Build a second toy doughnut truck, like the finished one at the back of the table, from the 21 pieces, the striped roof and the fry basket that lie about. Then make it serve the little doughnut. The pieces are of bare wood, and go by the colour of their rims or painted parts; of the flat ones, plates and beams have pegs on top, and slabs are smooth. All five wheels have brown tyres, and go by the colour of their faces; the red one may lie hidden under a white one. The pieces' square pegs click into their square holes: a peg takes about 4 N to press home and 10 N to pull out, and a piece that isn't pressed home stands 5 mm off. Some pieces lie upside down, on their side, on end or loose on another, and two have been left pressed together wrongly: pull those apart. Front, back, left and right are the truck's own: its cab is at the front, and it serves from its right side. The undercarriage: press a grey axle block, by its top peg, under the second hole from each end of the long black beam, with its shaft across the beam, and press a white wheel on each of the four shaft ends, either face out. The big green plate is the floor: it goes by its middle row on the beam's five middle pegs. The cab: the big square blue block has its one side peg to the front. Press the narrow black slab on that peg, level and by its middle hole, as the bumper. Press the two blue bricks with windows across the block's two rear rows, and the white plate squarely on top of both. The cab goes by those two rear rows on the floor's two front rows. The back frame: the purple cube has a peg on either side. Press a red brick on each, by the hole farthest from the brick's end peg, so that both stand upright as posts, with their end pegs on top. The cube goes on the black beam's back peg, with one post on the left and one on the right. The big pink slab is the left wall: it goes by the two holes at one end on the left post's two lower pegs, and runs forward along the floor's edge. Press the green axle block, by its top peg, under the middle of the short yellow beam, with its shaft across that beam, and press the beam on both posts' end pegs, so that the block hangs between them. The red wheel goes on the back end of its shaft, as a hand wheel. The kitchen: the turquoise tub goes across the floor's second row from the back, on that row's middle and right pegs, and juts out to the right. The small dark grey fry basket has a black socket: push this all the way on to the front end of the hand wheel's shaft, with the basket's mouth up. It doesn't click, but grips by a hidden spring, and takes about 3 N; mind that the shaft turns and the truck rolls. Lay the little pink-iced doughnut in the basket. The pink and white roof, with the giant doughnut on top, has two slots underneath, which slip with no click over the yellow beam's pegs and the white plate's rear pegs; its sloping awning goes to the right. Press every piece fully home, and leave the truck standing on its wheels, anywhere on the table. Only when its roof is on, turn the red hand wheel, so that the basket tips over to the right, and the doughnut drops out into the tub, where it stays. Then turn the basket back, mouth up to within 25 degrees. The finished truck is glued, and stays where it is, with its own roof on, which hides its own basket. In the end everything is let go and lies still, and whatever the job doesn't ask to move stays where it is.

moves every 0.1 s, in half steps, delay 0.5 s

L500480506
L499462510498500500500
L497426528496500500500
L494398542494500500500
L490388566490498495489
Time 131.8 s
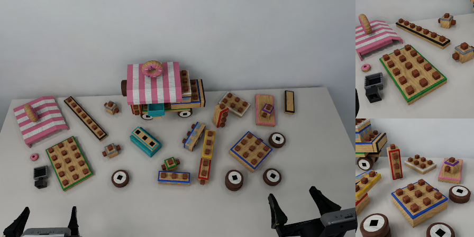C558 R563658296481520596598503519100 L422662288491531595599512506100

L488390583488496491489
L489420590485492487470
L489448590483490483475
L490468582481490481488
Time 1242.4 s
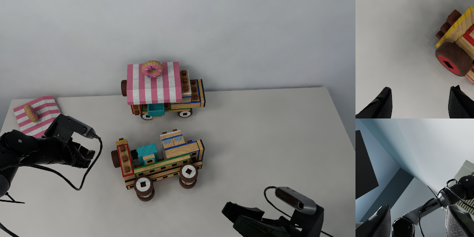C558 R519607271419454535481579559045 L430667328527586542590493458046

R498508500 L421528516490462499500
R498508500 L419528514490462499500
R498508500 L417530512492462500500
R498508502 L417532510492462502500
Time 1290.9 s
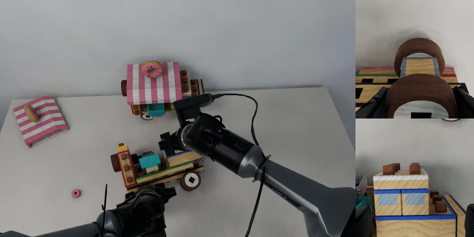C558 R499655330486588545595500531075 L476683302487589543405502468051

L501514490512500509490
L503516488512500507490
L502512492510500507490
L500508494508500506490
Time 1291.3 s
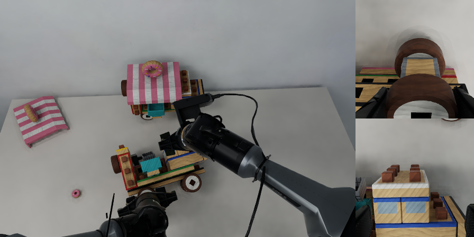C558 R499655330486588545595500531075 L477684301486586549405503468051

L500508496504500506490
L500506496
L500506498
L500506498
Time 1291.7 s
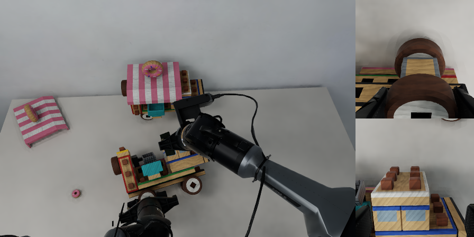C558 R499655330486588545595500531075 L477685300484582554405503468051

L500506498
L500506498
L500506498
L500506498
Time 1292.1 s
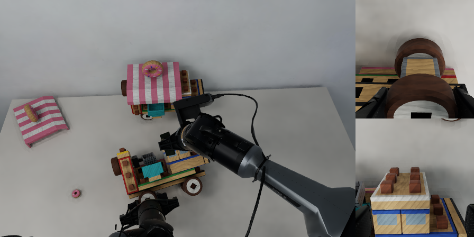C558 R499655330486588545595500531075 L477685299483581556405503468051

L500506498
L500506498
R496506498496500500500 L500506498
R492510496494500498500 L498506498
R484520493486500495500 L498506498
R478528491480500493500 L500506498
R477538489478500493500 L500506498
R478542491478498493500 L500506498
R484544497486498495500 L500506498
R490542501490498495500 L500506498
R494530502 L500506498
R494528506 L500506498
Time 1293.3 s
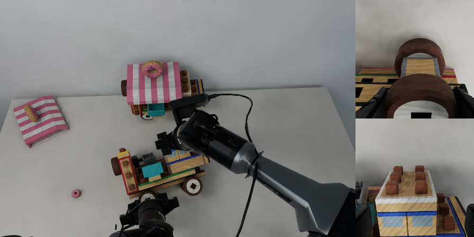C558 R497658330487591540595500530075 L477685299483581556405503468051

R492528506 L498506498
R492528506 L500506498
R494526504 L500506498
R494526502 L500506498
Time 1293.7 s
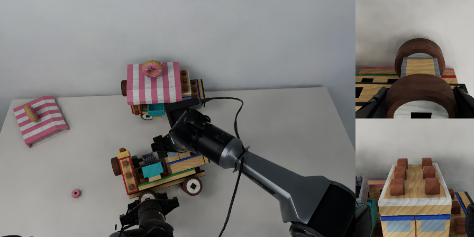C558 R495663330490593535595499530075 L477685299483581556405503468051

R496526502 L500506498
R496524502 L500506498
R496524504 L500506498
R496522502 L500506498
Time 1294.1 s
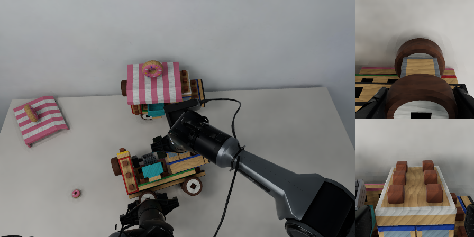C558 R494666331489593535595499530075 L477685299483581556405503468051

R496518500 L500506498
R498514500 L500506498
R498512500 L500506498
R498510500 L500506498
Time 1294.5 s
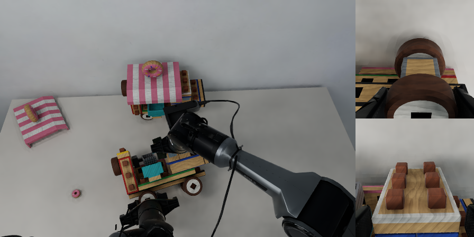C558 R494668331489593535595500531075 L477685299483581556405503468051

R498510498 L500506498
R498510498 L498506498
R498510498 L500506498
R498510498 L500506498
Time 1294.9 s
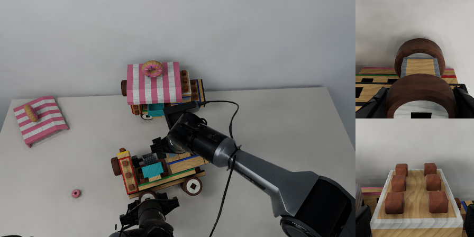C558 R494669332489593534595500531075 L477685299483581556405503468051

R498510498 L500506498
R498510498 L500506498
R498508498 L500506498
R498504498 L500506498
L498506498
L500506498
R498500500500500500460 L500506498
R498500500500500500460 L498506498
R500500500500500500460 L500506498
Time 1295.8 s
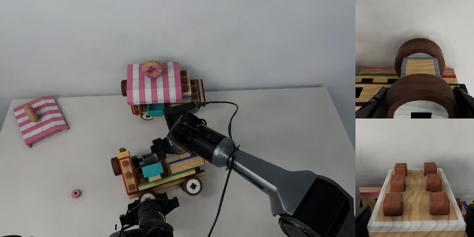C558 R494670332490594534595499531075 L477685299483581556405503468051

R500500500500500500460 L500506498
R500500500500500500460 L500506496
L500506498
L500506498
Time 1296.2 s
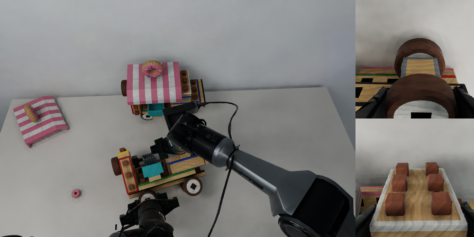C558 R494671331490594534595500531063 L477685299483581556405503468051

L500506498
L500506498
L500506498
L500506498
L500506498
L500506498
L500502500500500500490
L500500502
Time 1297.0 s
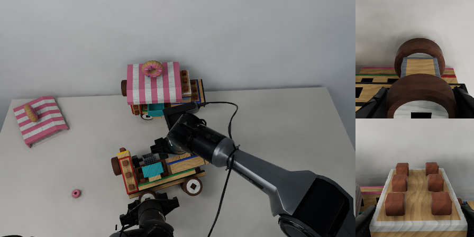C558 R494671331490594534595500531063 L477685299483581556405502468051

hold
hold
L502500500500500500520
L502500500500500500520
L502500500500500500517
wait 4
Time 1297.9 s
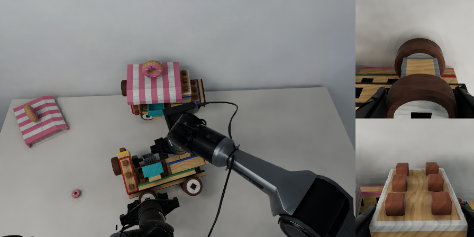C558 R494671331490594534595500531063 L477686299484581556405503469069

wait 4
L500492496
L503484490
L505464478
L510444468502500496500
L489416473505494490494
L465400482507486484494
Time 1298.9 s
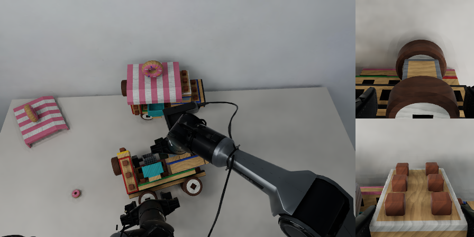C558 R494671331490594534595500531063 L477686299483581556405502468070

L432402498509476480486
L409412507509470478489
L401442511501468484485
L398472507490468491489
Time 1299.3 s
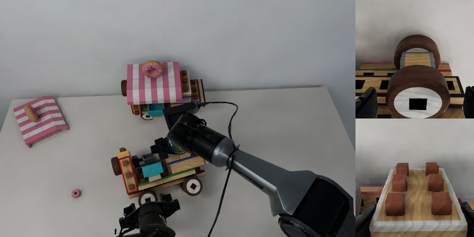C558 R494671331490594534595500531063 L477679296483581556406503467068

L422492500488476495494
L428506494480476495500
L430516490476474495500
L431522488470470492500
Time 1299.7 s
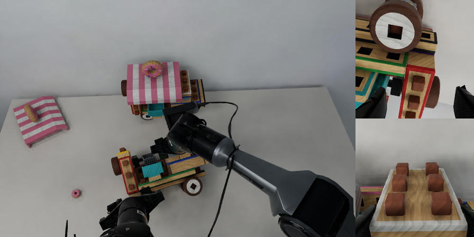C558 R494671331490594534595500531063 L463663297482580557414516451047

L437522487469470488500
L443520485471472484500
L453516487473472481500
L460512490477474475500
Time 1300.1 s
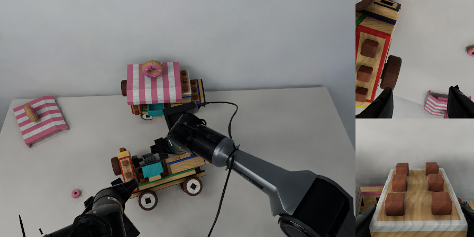C558 R494671331490594534595500531063 L450665297475586544424512436044

L466508494480474471500
L470506498484474467500
L476502505488474465500
L475506521492472466500
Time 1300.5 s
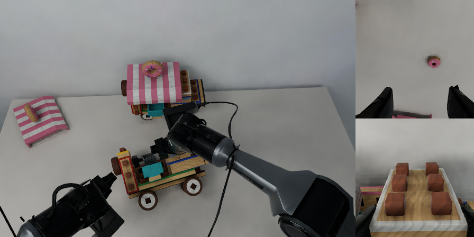C558 R494671331490594534595500531063 L440669295474593526437504423044

L472512533494472468500
L467526548495474476500
L467534556499478484500
L471534555501482488500
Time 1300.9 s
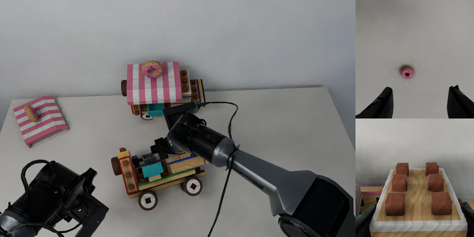C558 R494671331490594534595500531063 L433670293485598510452502412044

L482520541502490492500
L486516535502494496500
L488516531502494498500
L488518529502494498500
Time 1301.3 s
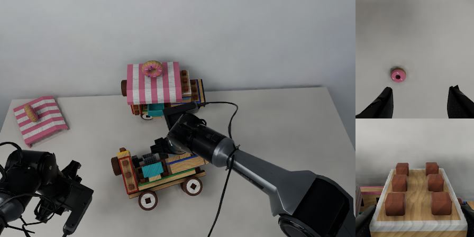C558 R494671331490594534595500531063 L428675297498600502468501405044

L489516527504494498500
L491512526
L495506522
L495506520504498498500
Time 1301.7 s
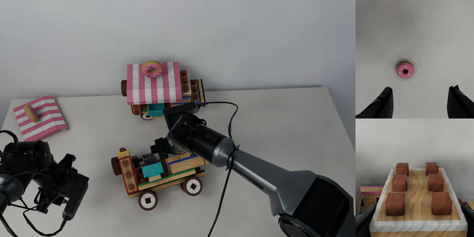C558 R494671331490594534595500531063 L424679302500600499474500403044

L495508520
L493510522502498498500
L495508522
L497504518
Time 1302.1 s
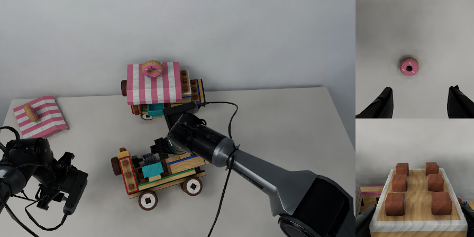C558 R494671331490594534595500531063 L422682305500600499477499403044

L499500514
L499498512506498498500
L501498512506498498500
L501498512
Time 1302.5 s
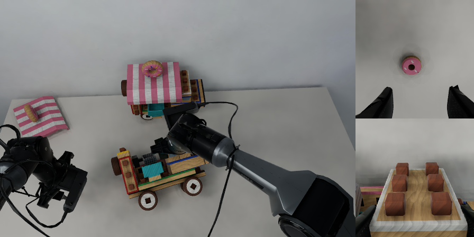C558 R494671331490594534595500531063 L421684306501600498478498402044

L501498512
L501498510
L501498510
L501498510
L501498510
L501498510
L502498508
L500498506
L500498504
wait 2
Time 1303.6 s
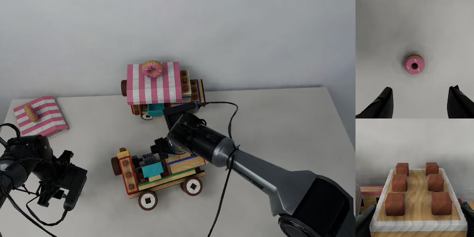C558 R494671331490594534595500531063 L421684307501600499479499402044

hold
R496490504502500502490
R492480506506500504490
R490472507508500506490
R485466509508498508490
R488460505513498511490
R490454501519498513490
R490452495523500515490
R492450494525500515490
R492452494525502515490
R492452492525502515490
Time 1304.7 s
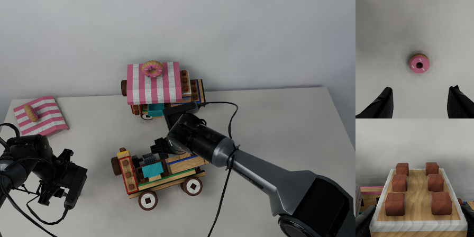C558 R494670331489593534595500531063 L421684308501600500479500402044

R492454492523500515490
R492454492525500515490
R493456490525498515490
R493456488523498515490
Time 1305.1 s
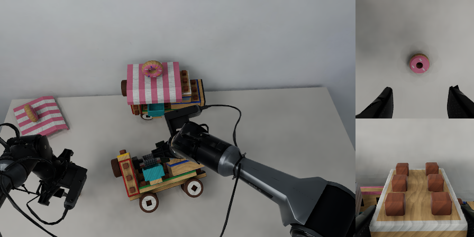C558 R495668329487590541595499532063 L421684308501600500479500402044

R493458488523498515490
R495460488523500515490
R495462486521500513490
R497464486521500513490
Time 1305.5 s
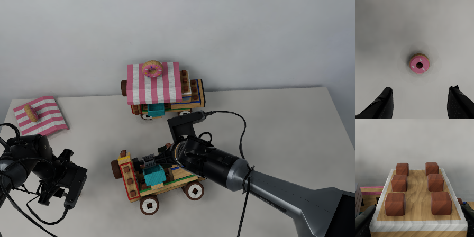C558 R496666326484586549595500531063 L421684308501600500479500402044

R497468484521500513490
R499468484521500513490
R501472484521500511490
R503474482519500511490
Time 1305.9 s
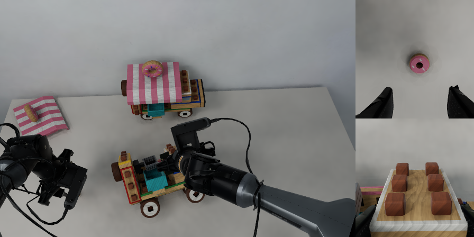C558 R497665323482580557595500531063 L421684308501600500479500402044

R505476482520502509490
R507480482520502509490
R507482482520502509490
R507486484518502507490
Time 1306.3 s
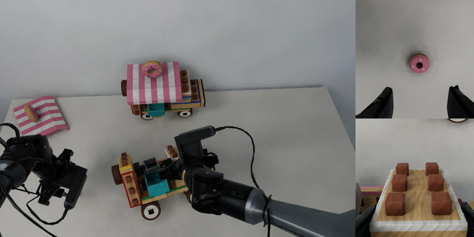C558 R498663319480574564595500530063 L421684308501600500479500402044

R507488488514502507490
R505490488512502507490
R505492488512502507490
R507494486512504505490
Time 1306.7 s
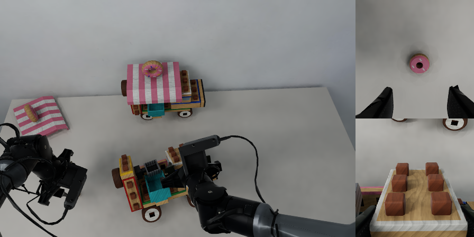C558 R499662315477566571595500531063 L421684308501600500479500402044

R505496490508504504490
R504496494506504504490
R504496498
R504496500
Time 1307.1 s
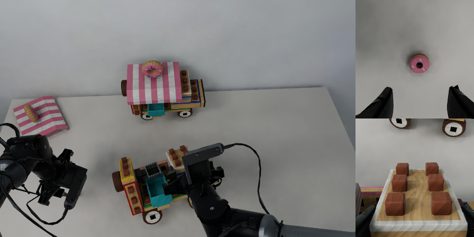C558 R500662313475561575595500531063 L421684308501600500479500402044

R504498500
R504498500
R502498500
R502498500
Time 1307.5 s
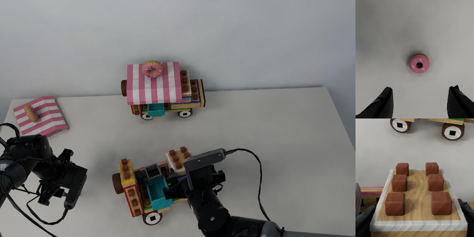C558 R500661312475559577595500531063 L421684308501600500479500402044

R504498500
R504498500
R502498500
R502498500
R504496500
R504496500
R504498500
R504498500
R504498500
R504498500
R504498500
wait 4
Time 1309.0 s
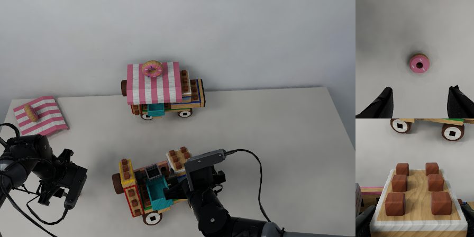C558 R500661312475559577595500531063 L421684308501600500479500402044

hold
hold
hold
hold
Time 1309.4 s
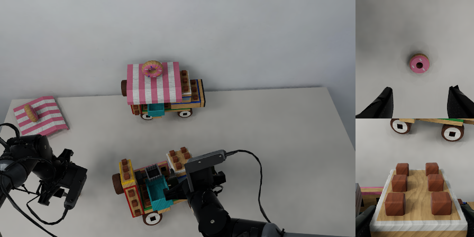C558 R500661312475558577595500531063 L421684308501600500479500402044

hold
hold
R500498500500500500507
hold
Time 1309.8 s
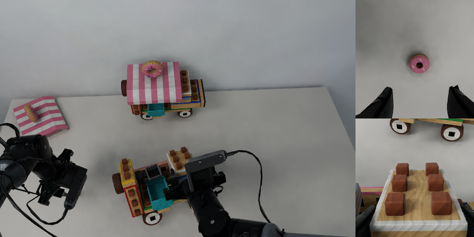C558 R500661312475558577595500531063 L421684308501600500479500402044

hold
hold
hold
hold
